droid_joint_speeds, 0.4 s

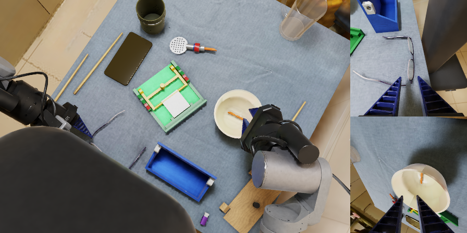R joints -11 -23 10 -118 -30 81 18, 383 -149 111, 43 23 -87, -89 -3 -45, 27. L joints -39 81 -105 -106 6 -24 80, 105 195 49, -4 -77 -64, -100 7 -1, 33. Camera 167 -56 904, 14 9 -99, 52 -85 0

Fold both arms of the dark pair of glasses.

[0.00, 0.00, 0.00, 0.00, 0.00, 0.00, 0.00, 0.74, 0.13, -0.03, 0.16, 0.08, -0.25, -0.05, -0.23, 0.67]
